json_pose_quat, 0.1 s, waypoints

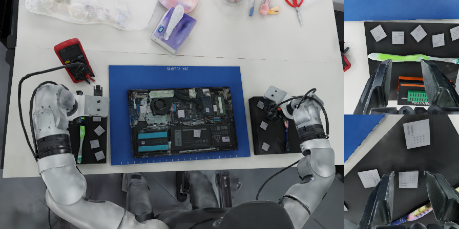R 323 -303 54, 4 7 -100, 77 -63 -1, 34. L 295 289 125, -2 -25 -97, -100 0 2, 34. Camera 150 200 858, 20 -20 -96, -3 -98 19
{"right": {"position": [0.323, -0.303, 0.054], "rotation": [0.022, -0.903, -0.427, -0.035], "gripper": 0.034}, "left": {"position": [0.295, 0.289, 0.125], "rotation": [0.096, 0.702, -0.701, 0.084], "gripper": 0.034}}

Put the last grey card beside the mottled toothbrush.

{"right": {"position": [0.323, -0.301, 0.062], "rotation": [0.022, -0.904, -0.426, -0.038], "gripper": 0.040}, "left": {"position": [0.295, 0.289, 0.124], "rotation": [0.094, 0.699, -0.703, 0.090], "gripper": 0.035}}
